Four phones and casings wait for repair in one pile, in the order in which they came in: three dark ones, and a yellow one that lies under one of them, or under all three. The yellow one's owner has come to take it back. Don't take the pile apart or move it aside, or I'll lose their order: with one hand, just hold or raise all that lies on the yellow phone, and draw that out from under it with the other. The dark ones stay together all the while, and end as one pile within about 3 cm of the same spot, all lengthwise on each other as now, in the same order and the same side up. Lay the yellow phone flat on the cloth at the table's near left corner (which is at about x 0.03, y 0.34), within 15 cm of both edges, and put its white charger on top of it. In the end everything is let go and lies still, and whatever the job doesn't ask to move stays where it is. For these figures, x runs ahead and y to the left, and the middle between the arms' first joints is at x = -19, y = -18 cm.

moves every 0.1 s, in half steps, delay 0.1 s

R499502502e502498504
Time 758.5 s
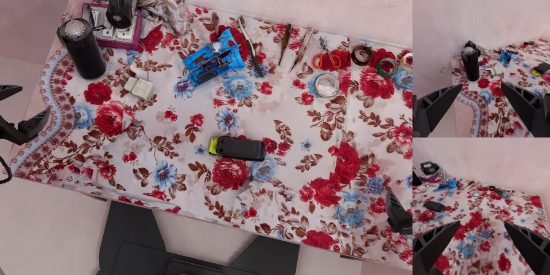C575 R605708280485560579599503517089e594639159 L410704329548557566581501441090e411694219

R495504509498494499500e512494514
R488510521496486495500e524490530
R482514531495478492500e534486548
R472520539493472491500e541480564
R461526547492468490500e544480579
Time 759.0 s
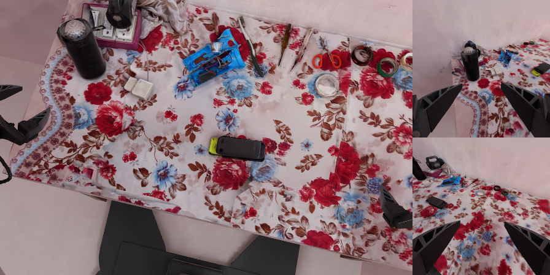C575 R602710284478563575596500528089e599636167 L410704329548557566581501441090e411694219

R450530554491462488500e542480594
R439534557490458489500e538482609
R426538558490454489500e532486619
R414544558492452490500e521494626
R399546556492450493500e510500632
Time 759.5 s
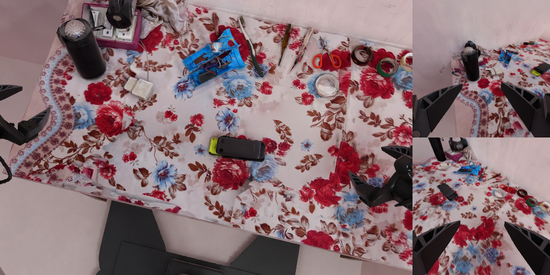C575 R587719297460571558580495560089e608632192 L410704329548557566581501441090e411694219

R393550548491450492500e498502633
R382550542492450493500e485510631
R376550533493452496500e475516625
R375546526494454499500e465520614
R378540518496458500500e459522604
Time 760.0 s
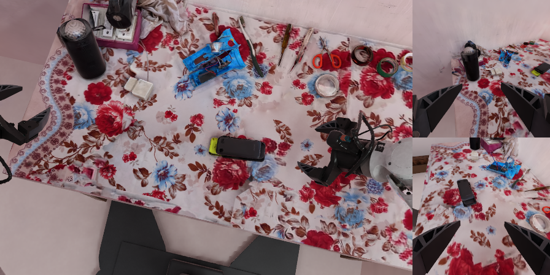C575 R559731308444576532547497588089e606634223 L410704329548557566581501441090e411694219

R384536511497462498500e457522588
R397530504497466501500e456520574
R414522500499472502500e461518558
R438516498498480499500e471514541
R463510496497488501500e481510524
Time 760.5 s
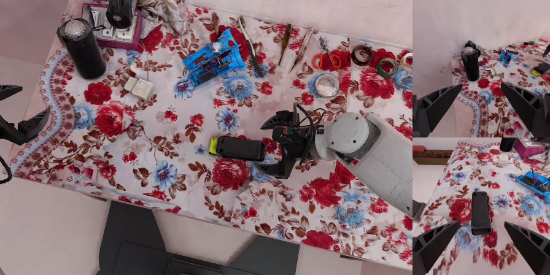C575 R533739309437577513519500598089e596639243 L410704329548557566581501441090e411694219

R485504502e492504509
hold
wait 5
L505500503e501500503
L523502509500506500500e500500507
L548506517499512497500e500502516
